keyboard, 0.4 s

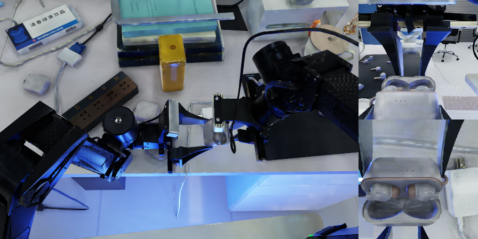R 137 595 259, -36 93 0, -1 0 100, 24. L 75 601 257, 100 -4 2, 2 -1 -100, 59. Camera 688, 2 90 44, 100 -3 0

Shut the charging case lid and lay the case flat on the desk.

R> a14 r17 x1 L> x40
